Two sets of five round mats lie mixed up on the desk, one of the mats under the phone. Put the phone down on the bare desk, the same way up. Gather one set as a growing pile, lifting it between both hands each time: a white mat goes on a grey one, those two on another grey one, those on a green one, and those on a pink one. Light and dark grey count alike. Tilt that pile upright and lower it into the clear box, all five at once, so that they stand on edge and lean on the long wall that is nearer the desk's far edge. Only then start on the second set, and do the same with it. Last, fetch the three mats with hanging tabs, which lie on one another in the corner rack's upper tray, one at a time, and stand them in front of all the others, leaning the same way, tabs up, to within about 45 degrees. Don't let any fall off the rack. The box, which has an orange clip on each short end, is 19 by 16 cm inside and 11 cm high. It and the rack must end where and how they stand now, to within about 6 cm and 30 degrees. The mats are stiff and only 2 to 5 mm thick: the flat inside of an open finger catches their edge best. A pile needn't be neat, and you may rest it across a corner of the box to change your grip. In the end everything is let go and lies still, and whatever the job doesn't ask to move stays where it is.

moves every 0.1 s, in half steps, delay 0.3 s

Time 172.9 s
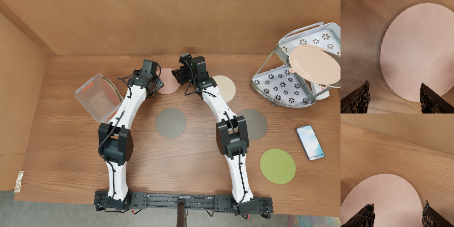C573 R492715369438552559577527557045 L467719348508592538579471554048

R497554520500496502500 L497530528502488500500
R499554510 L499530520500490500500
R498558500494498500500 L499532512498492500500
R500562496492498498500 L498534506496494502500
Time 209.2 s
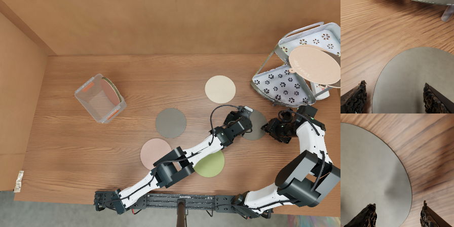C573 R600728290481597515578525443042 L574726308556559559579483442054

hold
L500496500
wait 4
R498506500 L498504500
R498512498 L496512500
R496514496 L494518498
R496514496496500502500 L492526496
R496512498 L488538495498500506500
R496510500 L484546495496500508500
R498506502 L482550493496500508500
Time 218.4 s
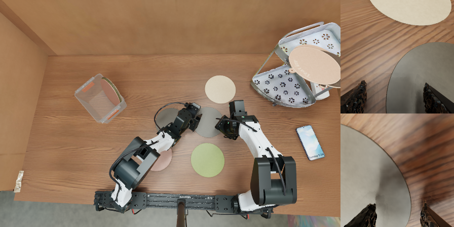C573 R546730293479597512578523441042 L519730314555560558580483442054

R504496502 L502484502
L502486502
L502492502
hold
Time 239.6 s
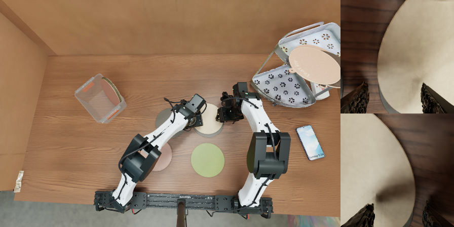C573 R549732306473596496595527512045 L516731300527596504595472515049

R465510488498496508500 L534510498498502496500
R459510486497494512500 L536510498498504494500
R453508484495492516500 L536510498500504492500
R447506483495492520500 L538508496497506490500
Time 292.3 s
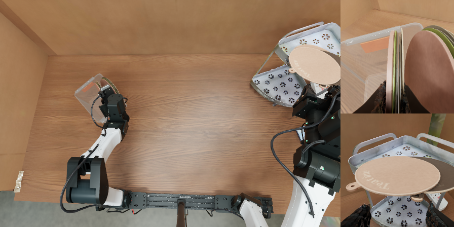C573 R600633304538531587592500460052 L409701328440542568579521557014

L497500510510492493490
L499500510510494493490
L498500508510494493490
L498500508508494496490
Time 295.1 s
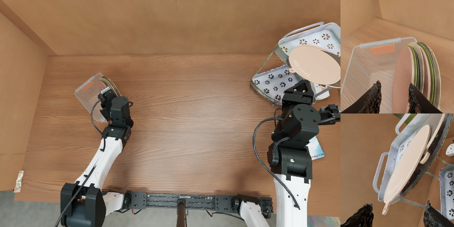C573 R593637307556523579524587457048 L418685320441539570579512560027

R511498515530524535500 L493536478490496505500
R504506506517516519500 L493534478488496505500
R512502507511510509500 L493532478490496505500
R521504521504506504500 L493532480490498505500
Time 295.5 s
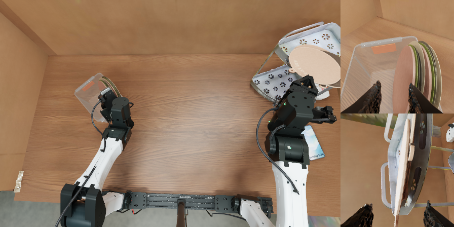C573 R595639312562526574492596473048 L418686320440539570579512561027

R526512529 L495528484490498505500
R528506531 L497514490494498504500
R521490525 L500506496
R517478521506500498500 L500502496
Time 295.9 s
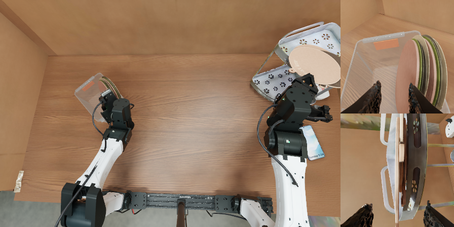C573 R598643316563527573489596474048 L417690318439541568578515561027

R511474515506500498500
R507474512
R502474506504500498460
R502474504504500496460
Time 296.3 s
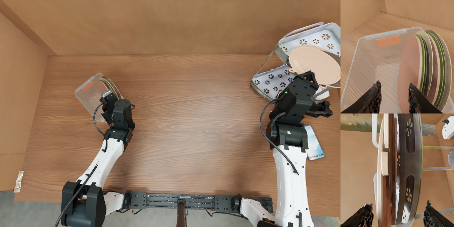C573 R601645319563527572488596474048 L417690317438541567577516562027

R502474502504500496475
R502484500502500498491
R502484500502500498492
R502484500502500498492
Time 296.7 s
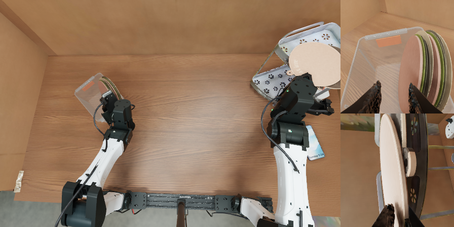C573 R601644319563526573488596475009 L417690317438541567577516561027

R502486500
R502488500
R500488500
R500488498
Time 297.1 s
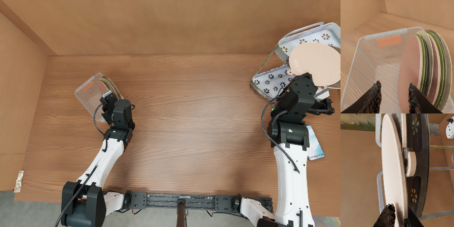C573 R601643320563526573489596475008 L417690317438541567577517561027

R500490498
R500490498
R500490498
R500490498
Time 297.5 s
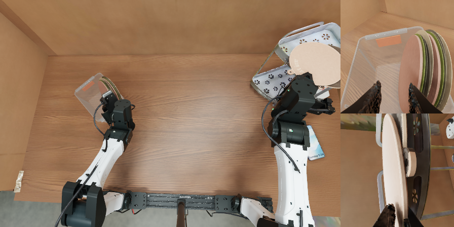C573 R601643320563526573489596475008 L417690317438541567577517561027

R500492498
R500494498
R500496498
R500496498
R500496498
R500496498
R500496498
R500496498
R500496498
R500496498
R500496498
R500496498
R500496498502502500523
R500496498502500500523
R500500498500500500516
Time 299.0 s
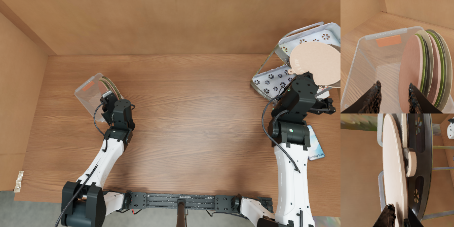C573 R601642320563526573489596475011 L417690317438541567577517561027

R498512498
R498514500
R498514500
R494512496
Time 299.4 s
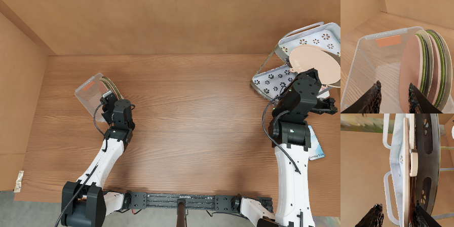C573 R601640320564523573490597478030 L417690317438541567577517561027

R492510492
R489508491
R494510492
R496516496
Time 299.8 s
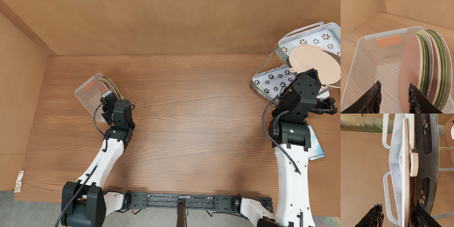C573 R601640319564524573490597478030 L417690317438541567577517561027

R496522500494500502471
R496524502494500502471
R496522502496500502490
R496516504
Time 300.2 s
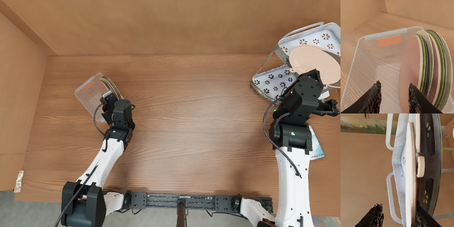C573 R601639318564523573490597478010 L417690317438541567577517561027

R498510504
R498504504
R500504504
R500504504
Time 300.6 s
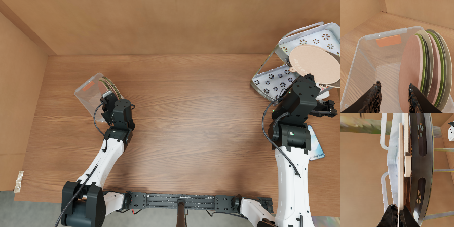C573 R601641318564525573489597476003 L417690317438541567577517561027

R500504502
R500504502
R500504502
R500504502
R500504502
R500504502
R500504502
R500504502
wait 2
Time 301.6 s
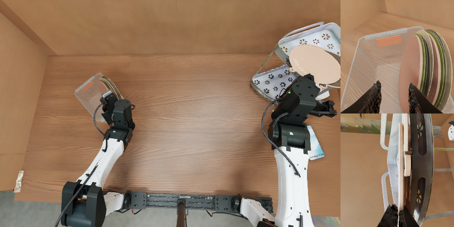C573 R601641318564525573489597477003 L417690317438541567577517561027

hold
R500490502 L500478500504502498500
R500478502502500500498 L502458502508504498500
R496446494504500500498 L518446495502520504500
R491414488508500500498 L534444490495536510500
R472392459514500497498 L550448489491552518500
R457380434520500497498 L562458491487560525500
R438412417512500497498 L566466495488564531500
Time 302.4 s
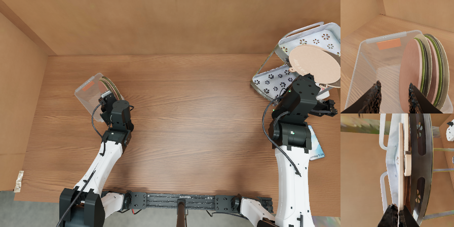C573 R600638317564527572488596474003 L419683315444539573582518554027

R429426412512504497498 L568466495490566533500
R427446444518492501498 L568468493492566536500
R431468476522480503498 L570468490496568538500
R426500500518468503498 L572468490500566542500
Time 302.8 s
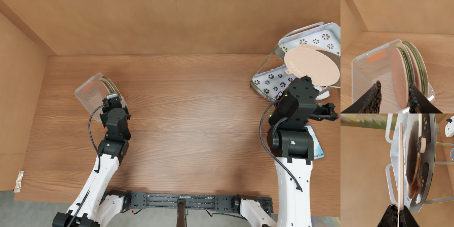C573 R587630309560527575490596474003 L427676313462537585591532527027

R411520515510458503498 L571470488502566544500
R399526517508452504498 L571468486506564546507
R393522516510448503498 L571468484508562546507
R390520510512448501498 L571466484512562545507
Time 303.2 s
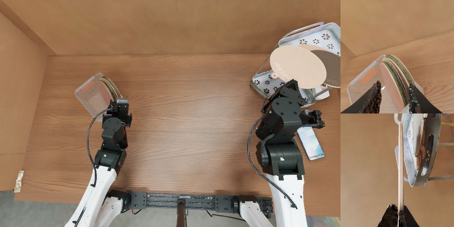C573 R575633310548521585491598481003 L436671310482531594587550500028

R390518506512446501498 L571466482516560547500
R388518500510446499498 L569468480520558547505
R388518496512446499498 L569470476523556549500
R384526496510446497498 L569474474525554549500
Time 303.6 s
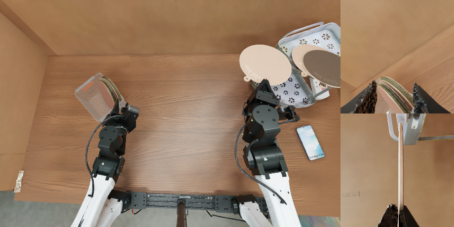C573 R560639314527518595492598484003 L444666308501524597573566483036

R384536498506444498498 L569472472529554549500
R384538494506444496498 L567474471531552548505
R381540492506444496498 L566476469533550548505
R379542484508444496498 L564480467537548548500
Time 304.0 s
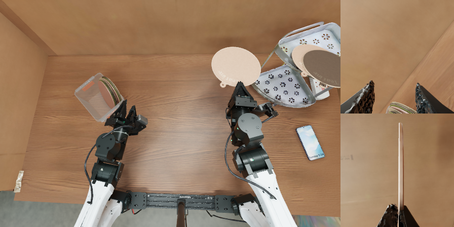C573 R540647315499513599495599487003 L453661304523513596547585477040

R381538478508444498498 L564482465539548548500
R382532468510444497498 L564492463539544548500
R384530464512446497498 L564498463538544546500
R388528458512446495498 L553518473528534537500
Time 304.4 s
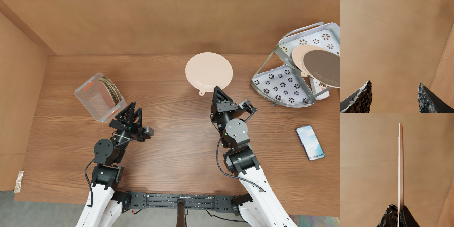C573 R524654314476509597497599490003 L460658300540505592525596484044

R391528454512448495498 L539534484518526529500
R414520458510456495498 L526534493507518518500
R434512463508464496498 L516522497503512510500
R463502476506478496498 L512506497502508504500
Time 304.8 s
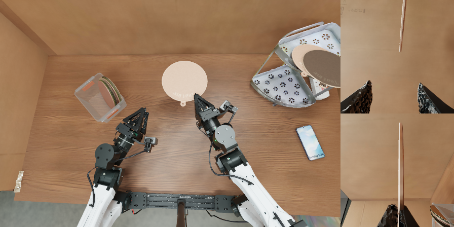C573 R505660308450502587498600496003 L468659296555500584503600498044

R479492485506486498498 L508502500502506502500
R489488491506490498498 L506504500
R492488492506492498498 L506504500
R494490494506494498498 L504506500
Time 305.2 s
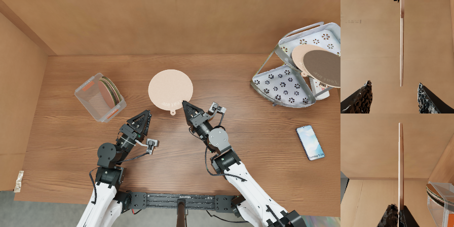C573 R500662305442502581499600497003 L469660296557500582500600499044

R494490494506494498498 L502504500
R496490496504496498498
R498492498
R500492498
